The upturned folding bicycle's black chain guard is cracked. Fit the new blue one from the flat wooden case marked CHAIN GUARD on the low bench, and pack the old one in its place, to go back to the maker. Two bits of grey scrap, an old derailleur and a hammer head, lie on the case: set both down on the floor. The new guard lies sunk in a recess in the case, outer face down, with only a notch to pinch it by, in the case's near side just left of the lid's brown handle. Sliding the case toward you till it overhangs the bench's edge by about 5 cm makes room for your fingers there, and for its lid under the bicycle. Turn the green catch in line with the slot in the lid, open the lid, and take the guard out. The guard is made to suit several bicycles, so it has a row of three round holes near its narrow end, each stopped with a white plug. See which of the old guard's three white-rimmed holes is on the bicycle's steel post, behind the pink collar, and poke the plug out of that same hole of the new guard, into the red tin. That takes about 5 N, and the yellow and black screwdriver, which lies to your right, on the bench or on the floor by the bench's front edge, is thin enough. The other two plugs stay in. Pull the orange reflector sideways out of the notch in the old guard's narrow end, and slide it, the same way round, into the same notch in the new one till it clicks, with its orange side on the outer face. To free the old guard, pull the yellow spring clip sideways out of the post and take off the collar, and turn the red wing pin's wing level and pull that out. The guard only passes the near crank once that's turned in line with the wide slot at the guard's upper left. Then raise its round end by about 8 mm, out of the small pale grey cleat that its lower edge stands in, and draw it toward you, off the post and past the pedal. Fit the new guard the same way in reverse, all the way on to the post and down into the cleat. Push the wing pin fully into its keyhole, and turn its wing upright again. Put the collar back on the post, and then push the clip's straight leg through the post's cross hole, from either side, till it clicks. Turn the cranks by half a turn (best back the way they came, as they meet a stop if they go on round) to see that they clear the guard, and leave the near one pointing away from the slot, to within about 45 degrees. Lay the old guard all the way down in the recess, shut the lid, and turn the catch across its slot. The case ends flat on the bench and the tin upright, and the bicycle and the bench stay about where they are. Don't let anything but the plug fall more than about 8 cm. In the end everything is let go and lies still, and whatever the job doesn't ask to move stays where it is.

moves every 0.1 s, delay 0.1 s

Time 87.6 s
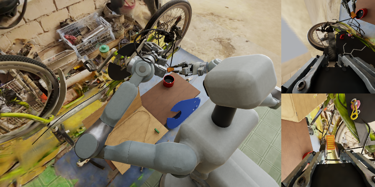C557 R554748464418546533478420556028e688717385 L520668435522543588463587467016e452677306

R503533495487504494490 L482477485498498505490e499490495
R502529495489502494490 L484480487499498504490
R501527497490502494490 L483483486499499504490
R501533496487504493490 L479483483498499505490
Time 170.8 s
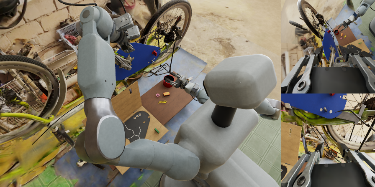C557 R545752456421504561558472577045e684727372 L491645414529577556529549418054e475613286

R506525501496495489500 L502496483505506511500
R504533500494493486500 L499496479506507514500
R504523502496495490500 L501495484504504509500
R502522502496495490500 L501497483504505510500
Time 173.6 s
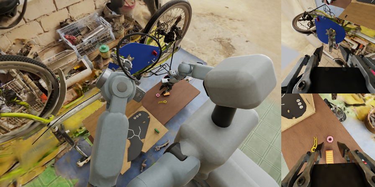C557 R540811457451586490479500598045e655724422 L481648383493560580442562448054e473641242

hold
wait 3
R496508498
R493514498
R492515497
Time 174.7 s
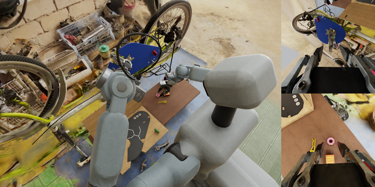C557 R537817455451587489479500598045e650727421 L481648383493560580442562448054e473641242

R497506500
R496505500
R496505500
R496504500
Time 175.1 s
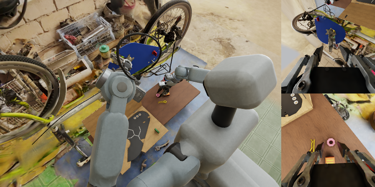C557 R536819455451587489479500598045e649728421 L481648383493560580442562448054e473641242

R498503500500500500460
R499501501500500500460
R499500501500499500466
R499499500500499500474
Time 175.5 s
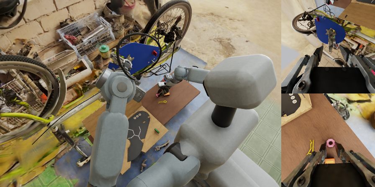C557 R536821455451587489479500598026e648729421 L481648383493560580442562448054e473641242

R499499500500500500474
R500500500500500500474
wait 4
R501478500504500503490
R502456500507501505490
R505453501513501508490
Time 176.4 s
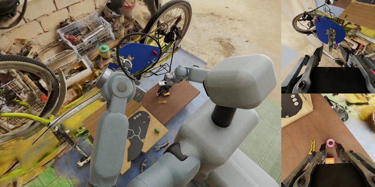C557 R536815456450586492479497598026e651727420 L481648383493560580442562448054e473641242

R505463499516501510490
R508472494516500510490
R507473495516500511490
R508473496516501511490
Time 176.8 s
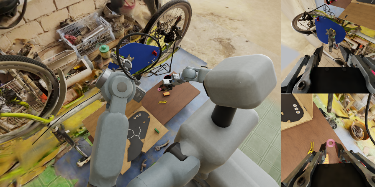C557 R537800457438577513484471594026e666720416 L481648383493560580442562448054e473641242

R509474496516501510490
R509474496516501510490
R509474496516501510490
R509474495516501509490
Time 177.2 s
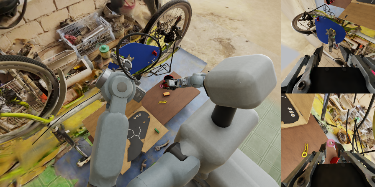C557 R540789458427561531492447584026e677713410 L481648383493560580442562448054e473641242

R508474496516500509490
R506472496517500510490e513492487
R506472497517500509490e511496487
R504470495516499509490
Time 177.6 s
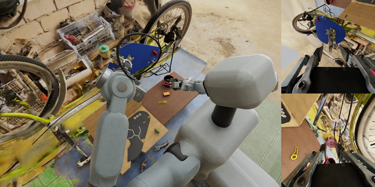C557 R543776458420540545502427568026e683708406 L481648383493560580442562448054e473641242

R503468497517498508490
R500466497518498507490
R498463496518497506490
R494459494518495504490
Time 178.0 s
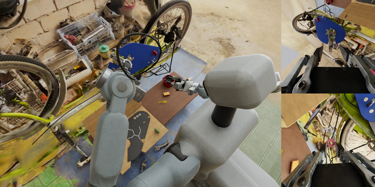C557 R543762457415518550510412547026e686706403 L481648383493560580442562448054e473641242

R491457494518494502490
R486452494518493500490e501487507
R482450493518492498490e500483510
R480448492518491497490
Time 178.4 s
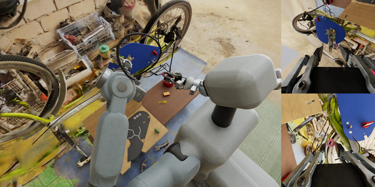C557 R538745454411504545508403524026e686701406 L481648383493560580442562448054e473641242

R479448491518491496490
R471452500515493497490
R463457509511494498490
R476472509506497500490
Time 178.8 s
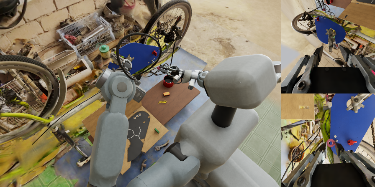C557 R528727452406501534500400503026e684696412 L481648383493560580442562448054e473641242

R493487506
hold
hold
hold
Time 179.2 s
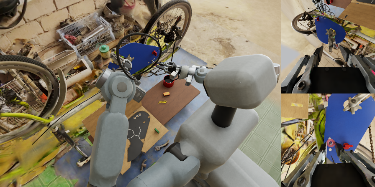C557 R524721454406499533501400499026e682700413 L481648383493560580442562448054e473641242

hold
R498500503
R495500505
R494500506
R494499507
R494499508
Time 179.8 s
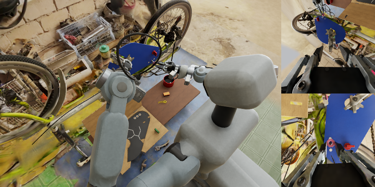C557 R523722456406499533500400499026e681703413 L481648383493560580442562448054e473641242

R494499508
R495499506
R496500505
R496500505
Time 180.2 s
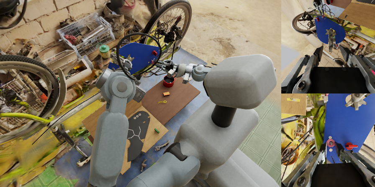C557 R520722458406499533500400499026e679706413 L481648383493560580442562448054e473641242

R496500505
R496499505
R496499504
R498500503
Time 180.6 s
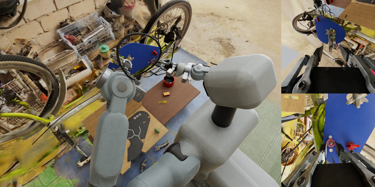C557 R519722460406499533500400499026e677708413 L481648383493560580442562448054e473641242

R499500501
hold
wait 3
R500500500500500500514
R500500500500500500514
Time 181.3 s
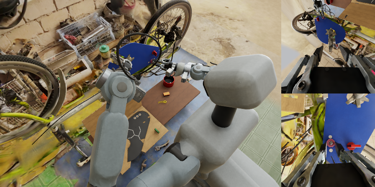C557 R519722461406499533500400499027e677709414 L481648383493560580442562448054e473641242

R500500500500500500512
R500500500500500500505
hold
hold
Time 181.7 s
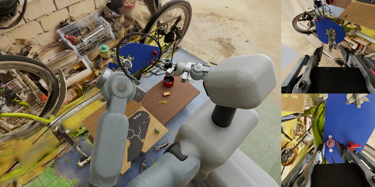C557 R519722461406499533501400499039e678707413 L481648383493560580442562448054e473641242

hold
R514501495499501500500
R528503491
R530504488499501499500
R526515489495504497500
R525523488492507497500
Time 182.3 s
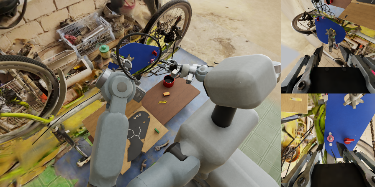C557 R528723459407500536500400501039e683696413 L481648383493560580442562448054e473641242

R522525488491507497500
R520526488490508497500e506489495
R521527490490510497500e507499491
R518524491491508498500
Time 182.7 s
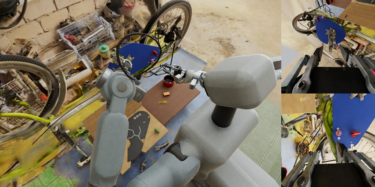C557 R538733456412509547497401514039e686687413 L481648383493560580442562448054e473641242

R517524491490508498500
R519527492489510497500
R516523491491508498500
R514525491489507497500
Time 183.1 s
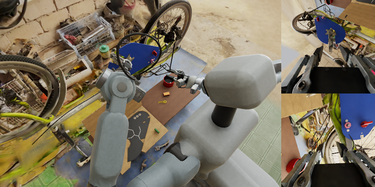C557 R545743453419519556496404527039e688689409 L481648383493560580442562448054e473641242

R516530492487508496500
R512524493490506497500e506513485
R510526493488505497500e505513485
R511530494486506496500
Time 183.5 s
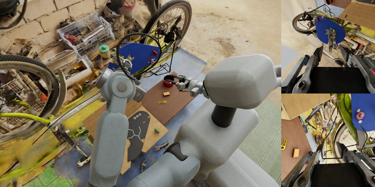C557 R551755450426533559495410543039e690693404 L481648383493560580442562448054e473641242

R508521496490504497500
R505522495489503496500
R506530495485503495500
R503519497489502497500
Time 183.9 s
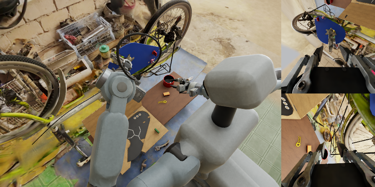C557 R554766448432548556493420560039e690697402 L481648383493560580442562448054e473641242

R502521499489501496500
R502529497485501495500e495513500
R502534499483501494500e493516502
R500533499482501494500
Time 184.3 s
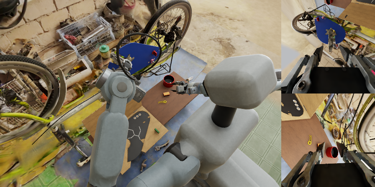C557 R555778445437563545488435575039e688700403 L481648383493560580442562448054e473641242

R498532500482500494500
R497532500482500495500
R497532502482500495500
R498533501482500494500
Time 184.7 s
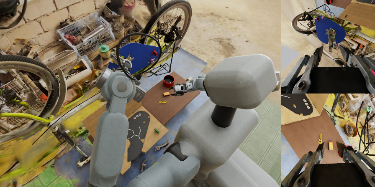C557 R555792443443578524483460590039e683707406 L481648383493560580442562448054e473641242

R498529503484500494500
R497525502486500496500
R497520503489500497500
R499512502494500498500
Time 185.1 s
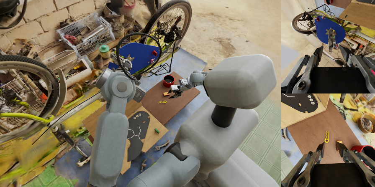C557 R554803442449586505480482596039e676715410 L481648383493560580442562448054e473641242

R499509502495500498500
R499510499494500498500e492502508
R499510501495500498500e492501508
R500509501496500499500
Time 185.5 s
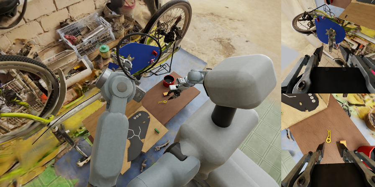C557 R554807442451587497479491597039e672718412 L481648383493560580442562448054e473641242

R499507501496500499500
R500507499496500499500
R499505501497500499500
R500506500497500499500
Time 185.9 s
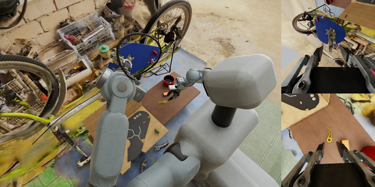C557 R554810441452588492479497598039e670719414 L481648383493560580442562448054e473641242

R499505500497500499500
R500503500e497497505
Re500496504
R501500502
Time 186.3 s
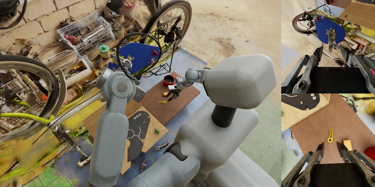C557 R553812441453588489479501598039e668720415 L481648383493560580442562448054e473641242

hold
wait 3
R497506499
R494512498
R493514496500501500500
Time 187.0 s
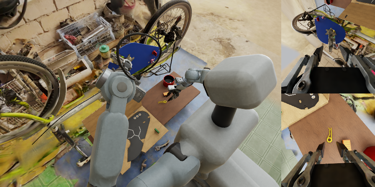C557 R553813441453588490479500598039e668720415 L481648383493560580442562448054e473641242

R495510497
R497508497
R497508498
R497507499
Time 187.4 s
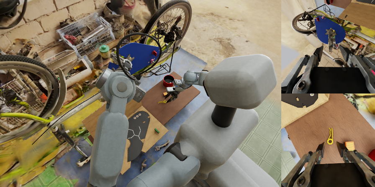C557 R551817440453588490480500598039e666723414 L481648383493560580442562448054e473641242

R496506499
R497506499e497499504
R496506498e497499504
R498505499
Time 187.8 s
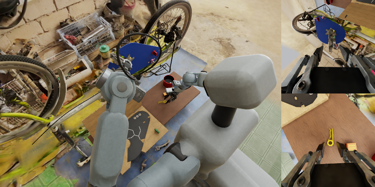C557 R550819440453588490480500598039e664724414 L481648383493560580442562448054e473641242

R499503499500500500460
R499501499500500500460
R500500499500500500471
R500501499500500500479
